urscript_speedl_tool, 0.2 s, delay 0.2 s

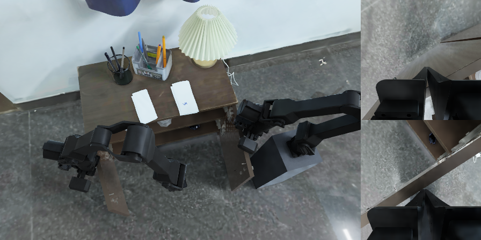R 262 929 357, -20 98 10, 42 -1 91, 0. L -313 927 219, -11 99 2, 21 1 98, 0. Camera 900, 1 91 41, 100 -1 0

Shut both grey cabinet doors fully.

speedl(in_tool([0.051, -0.029, 0.012, -0.01, 0.13, 0.12]), a=5) # right
rq_move(255) # right
speedl(in_tool([-0.045, 0.032, -0.008, -0.02, 0.17, 0.21]), a=5) # left
rq_move(255) # left
